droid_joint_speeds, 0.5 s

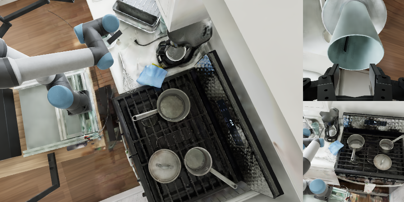R joints -165 -94 125 -111 -57 71, 284 353 172, -29 49 -82, -86 -51 0, 42. Camera 427 -270 1092, 4 15 -99, 97 -25 0

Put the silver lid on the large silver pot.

[-0.34, 0.16, -0.27, 0.03, -0.26, -0.61, 0.51]
